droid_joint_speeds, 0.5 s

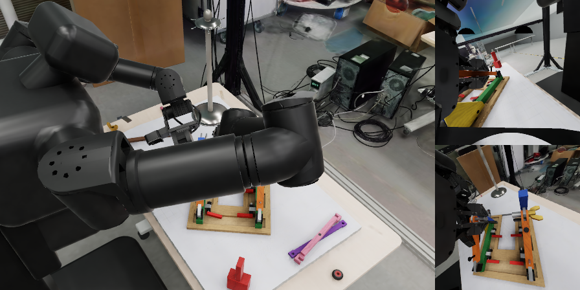R joints -108 -32 133 -121 155 -23 -8, 400 23 151, 20 55 -81, -60 -59 -54, 18. L joints -48 46 -67 -88 -85 -58 24, 319 19 91, -20 -87 -44, 38 35 -86, 14. Camera -52 -630 977, 40 59 -70, 83 -56 0

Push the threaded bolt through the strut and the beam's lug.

[-0.03, 0.04, -0.03, 0.03, -0.08, 0.00, -0.11, 1.00, 0.00, 0.00, 0.00, 0.00, 0.00, 0.00, 0.00, 1.00]
